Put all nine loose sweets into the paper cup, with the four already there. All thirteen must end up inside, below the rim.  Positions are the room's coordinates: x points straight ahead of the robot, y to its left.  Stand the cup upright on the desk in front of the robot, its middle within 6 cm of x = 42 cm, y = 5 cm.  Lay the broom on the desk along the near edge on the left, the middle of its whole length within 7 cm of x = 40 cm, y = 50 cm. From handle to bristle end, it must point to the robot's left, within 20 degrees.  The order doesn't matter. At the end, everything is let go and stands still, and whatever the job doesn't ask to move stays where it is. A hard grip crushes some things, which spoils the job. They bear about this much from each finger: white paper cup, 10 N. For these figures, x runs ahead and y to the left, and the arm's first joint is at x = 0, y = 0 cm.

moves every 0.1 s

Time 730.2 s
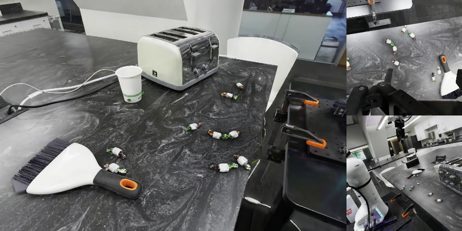C537 R530488363505594467439477425088e639417343

R492509503499492498500
R485518507498484495500
R478526511498477493500
R473530514498474491500
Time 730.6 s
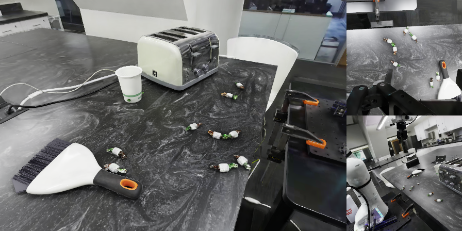C537 R527493364511594467449477417088e633417346

R471531516498472489500
R471530516498471488500
R471528516499471488500
R472527515500471489500
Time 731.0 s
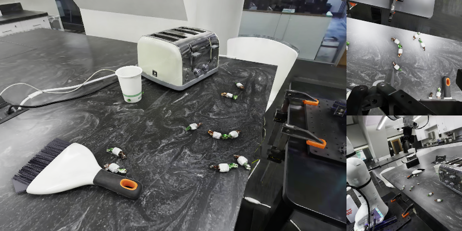C537 R520504367528592471471480407088e614419352

R472527515501471489500
R473526515501471489500
R473526515501471489500
R473527515502472490500
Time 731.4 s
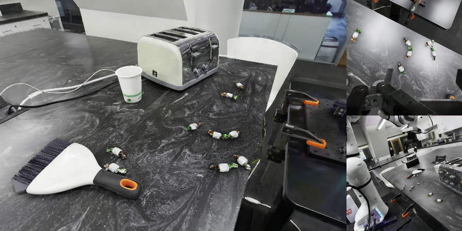C537 R513514370543589483496483402088e598424356

R472527516502472490500
R473528515503472490500
R473527515504472490500
R473528515504472490500
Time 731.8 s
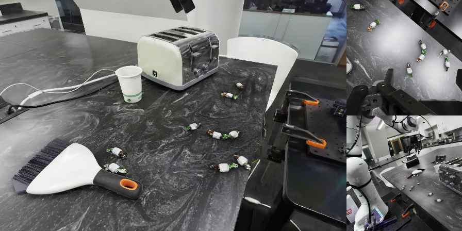C537 R507524373552585500522486404088e585432357

R473528515504472491500
R473528515505472491500
R473527515505473491500
R473527514506473492500
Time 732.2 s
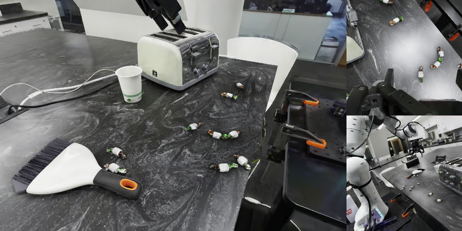C537 R500534376556580519547488413088e575440356

R472528514506473493500
R472529514507473494500
R470531514507472495500
R470532514507472496500
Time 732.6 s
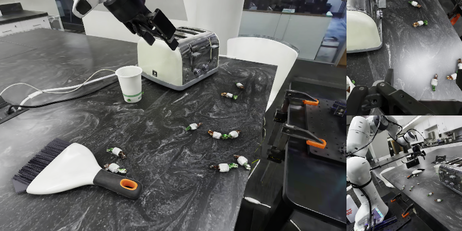C537 R494544379553575540568490428088e568446353

R470532513507472496500
R471532513507472497500
R472532513508472497500
R474533514508472498500
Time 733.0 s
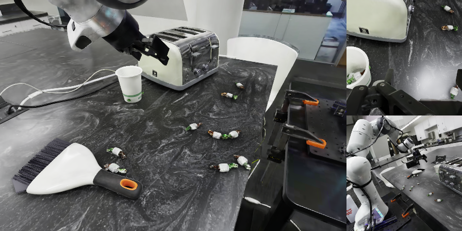C537 R486554382542569559585493448088e564451350

R476533514508472498500
R477532514508472498500
R477532514508472499500
R477531514509472499500
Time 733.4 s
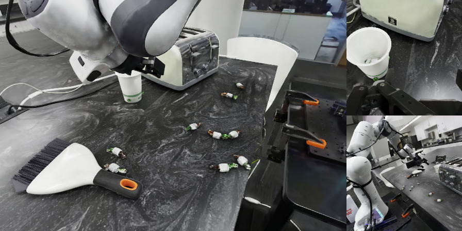C537 R479565385524563574596496473088e562455348

R478532513509472500500
R478532513508472500500
R480531511508474501500
R482527510507477502500
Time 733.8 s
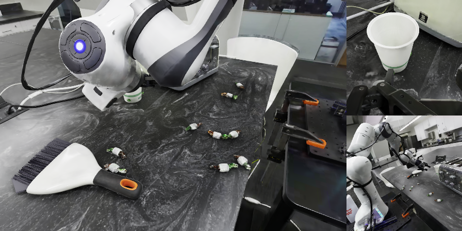C537 R473575389502556583600496500088e560458346

R485522509506481503500
R488517507504485503500
R490513506503488503500
R491511505502490503500
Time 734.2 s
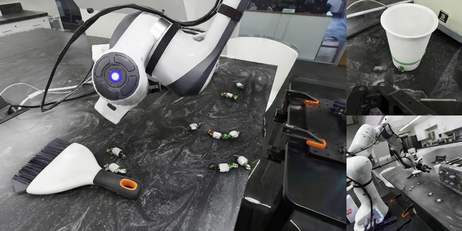C537 R470581391489553584599497515088e559460346

R492509504502492503500
R493508504502493503500
R494508503501494502500
R494508503501494502500
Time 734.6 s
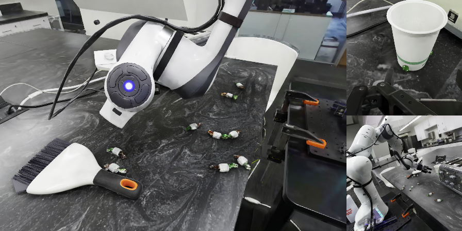C537 R468584392483551584598498521088e558461346

R494507503501494502500
R495505503501496502500
R497503502500497502500
R497501501
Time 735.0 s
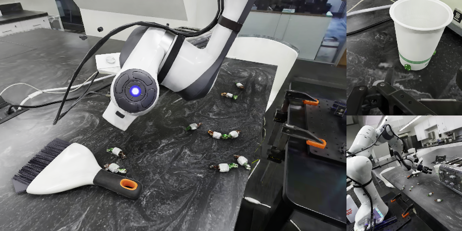C537 R467586393480550584597497524088e558462346

R497500500
R498499500
R498499501
hold
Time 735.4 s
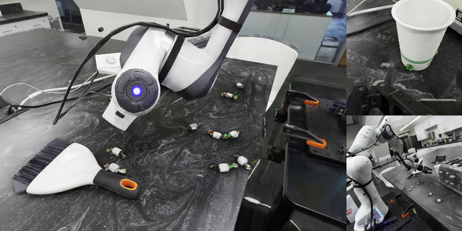C537 R467586393479550584597499525088e558462346

hold
hold
hold
hold
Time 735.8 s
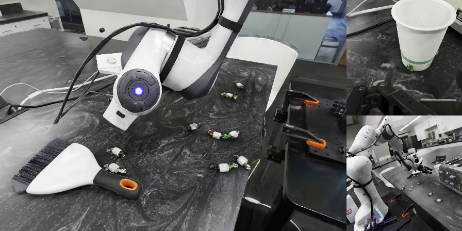C537 R466586393478550584597499526088e558462346

R500498499
hold
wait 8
R496504514
R492507525
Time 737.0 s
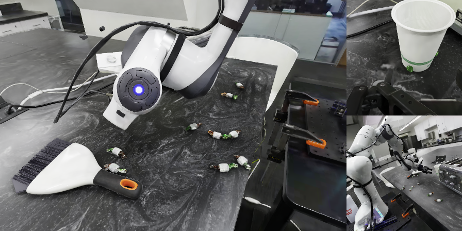C537 R467585394478550584597499526088e558462346

R489509531501501500500
R487510532
R485511529
R484511524
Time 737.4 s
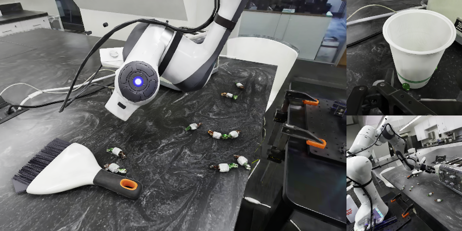C537 R466585403479549585597500524088e557463349

R484511520
R485510516
R486510514
R487510513
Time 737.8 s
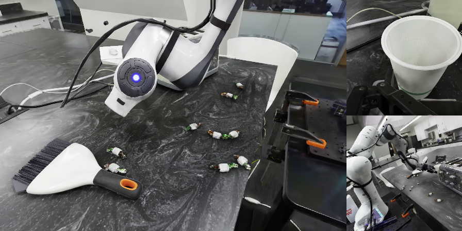C537 R465585407479549585597500524088e557464350

R487510512
R487510513
R488509512
R489509509
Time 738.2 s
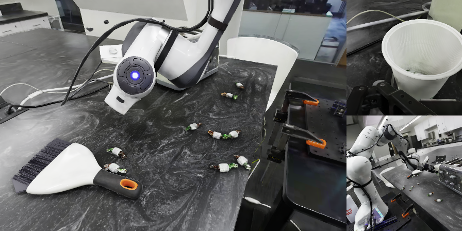C537 R464586410479549585597500524088e556465351

R490509506
R490509504
R490509503
R491509503
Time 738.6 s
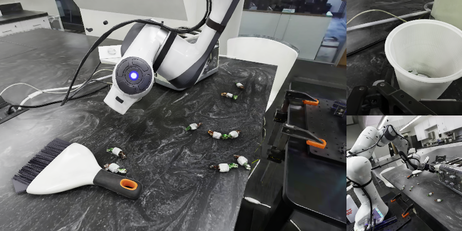C537 R462587410479549585597500524088e556466352

R494507502
R496504501
hold
hold
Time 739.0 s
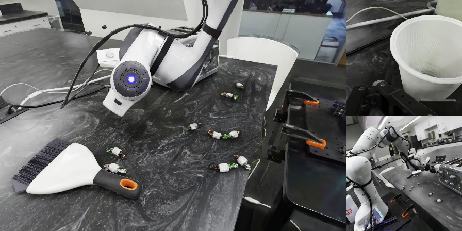C537 R461588411479549585597499525088e555469353

R501498498
R502498499
R503498500
R503498500
R503498500
R503498500
R503498499
R503498499
R503498499500500500490
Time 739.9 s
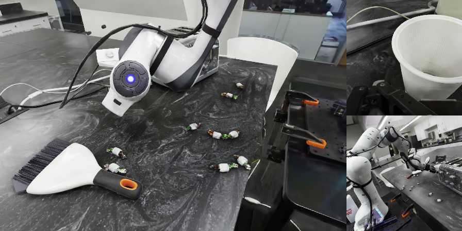C537 R460588411479549584597499525086e555469353

R503497500500500500490
R505498503499500500493
R506498505
R505488505
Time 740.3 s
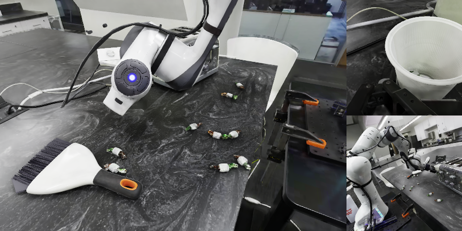C537 R462588412479549584597499525077e555468353

R503477503
R501468501
R501462499
R502472498
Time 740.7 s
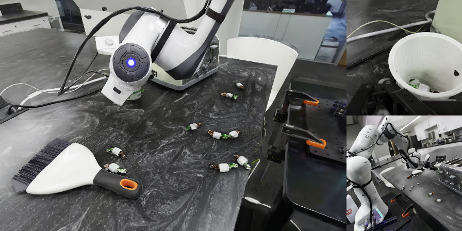C537 R461579413478549585597500525077e557463353

R504484498
R505495498
R505502498
R503504499
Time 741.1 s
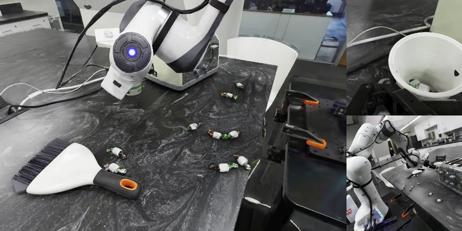C537 R462576412478549584597500526077e559459353

R502503499
R500502499
hold
hold
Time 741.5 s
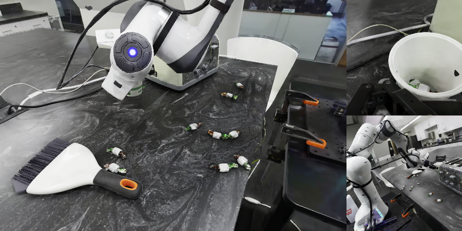C537 R462577412478550584597499525077e559459353

hold
hold
hold
hold
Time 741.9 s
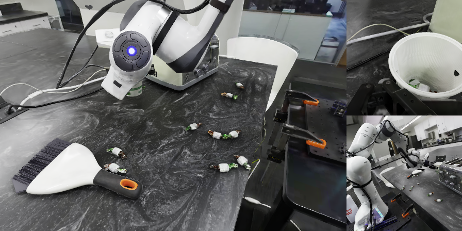C537 R462577412479550584597499525077e559459353

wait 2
R503502494
R508505488500502500500
R519505478500504500500
R529504469500506500500
R531500470501506500500
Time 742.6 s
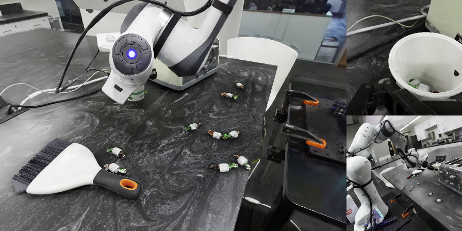C537 R465579407481553583597499523077e560459352

R538495470503507501500
R543493472503508501500
R548492472503509501500
R552492474503509501500
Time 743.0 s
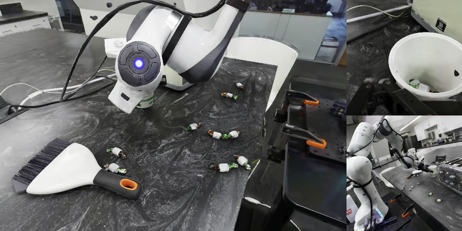C537 R475580398486553584598498517077e562455348

R554491476503509501500
R555490479504509502500
R557490483504509502500
R558490486504508502500
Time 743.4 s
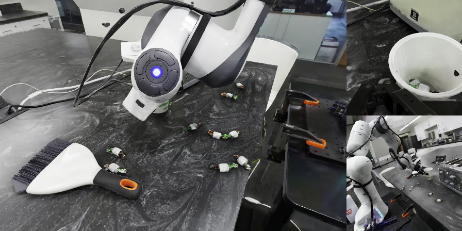C537 R488580391493553584599498510077e565450345

R558490488504508502500
R559489492504508502500
R559488494504508502500
R559488497504508502500
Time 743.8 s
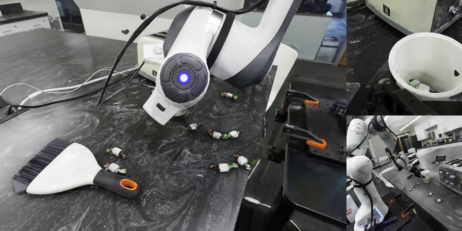C537 R503581388499553585600498503077e569445344

R559487500504508502500
R558487503504508502500
R557487505504508502500
R542487505504506502500
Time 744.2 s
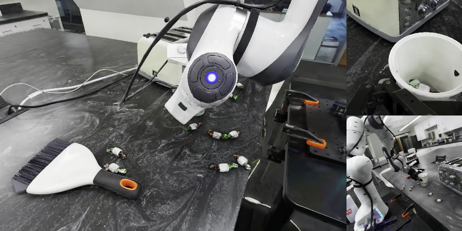C537 R518581389505553585600497496077e573441344

R538487506504505502500
R533488508504505502500
R530489508504505502500
R522495508504504502500
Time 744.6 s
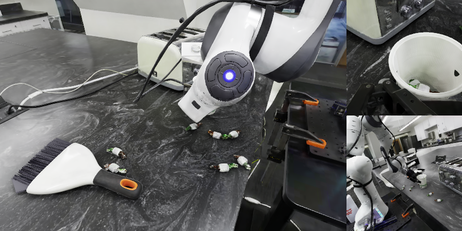C537 R526580389508553584600497493077e575439344

R514499507504503503500
R508500506504502503500
R505502505504501502500
R503505505503501502500
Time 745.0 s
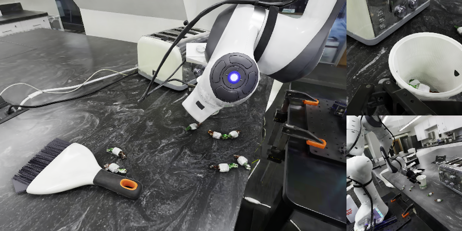C537 R529581390509553584600497491077e575439344

R502507505503501502500
R501509505503501502500
R500511505503501502500
R498511504503500503500
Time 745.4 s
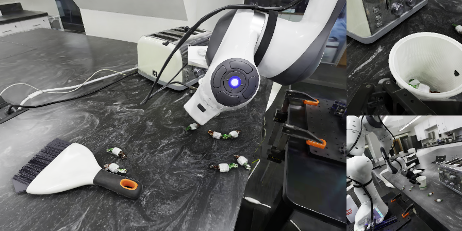C537 R530583390510552585599497490077e574440344

R496509504503500503500
R495507504503500503500
R494505504503499503500
R494503504503499503500
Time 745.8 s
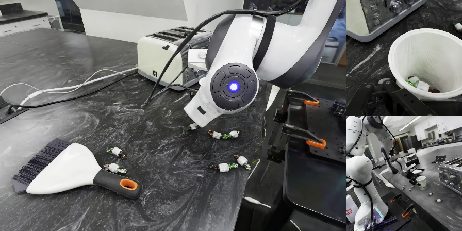C537 R531584390511552585599497490077e573441344

R494503504503499503500
R494502504503499503500
R494502504503499502500
R496501504
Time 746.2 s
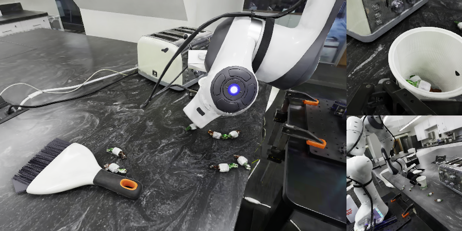C537 R530585390509552585599499490077e572441344

R497500503
R499498502
R500497501
R500496500
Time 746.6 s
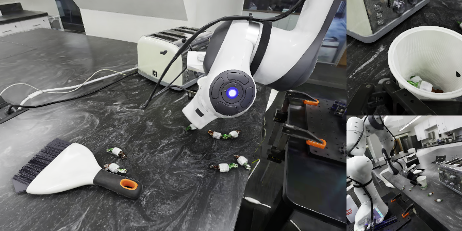C537 R529586391509551586600499490077e571442344

R500497500
R501498500
hold
hold
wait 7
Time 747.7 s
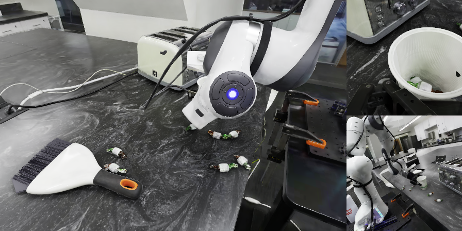C537 R529585391509550586600499491077e571442344

R501499500499500500510
R501499500499500500510
R500496485498502500507
R498492470497503500500
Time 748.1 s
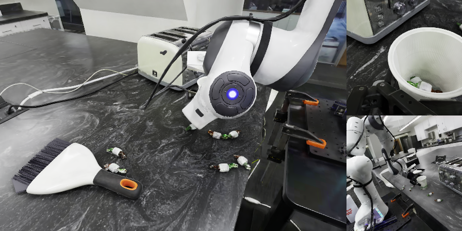C537 R529585390509550586599499490088e572442343

R498491463496504500500
R497489460493510501500
R498488463489515501500
R498490467485520502500
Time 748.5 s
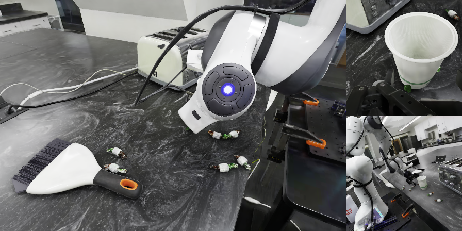C537 R529583379516556581598501480088e574440342

R497491469484521502500
R497494469482522504500
R498497468482522505500
R497500466481522506500
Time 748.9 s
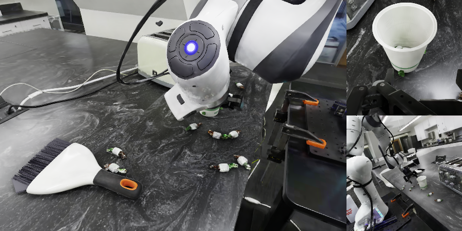C537 R530581370530568567591501459088e577437344

R497501465481522507500
R496501464482522509500
R496501464483522510500
R495501464484522511500
